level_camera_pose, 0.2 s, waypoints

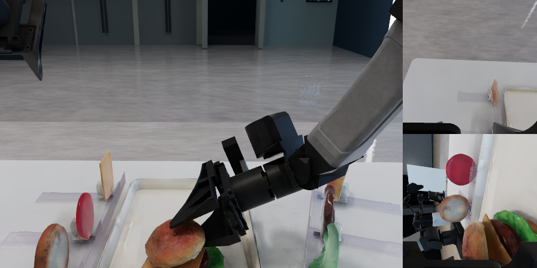R -26 327 454, -92 39 -4, 38 92 12, 44. L -302 117 590, -1 65 76, 100 0 2, 73. Camera 413, 0 35 94, 100 0 0
R494582364408539496538592512044 L425529397499565576600500502073

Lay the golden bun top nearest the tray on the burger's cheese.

R496582364411546496545588515042
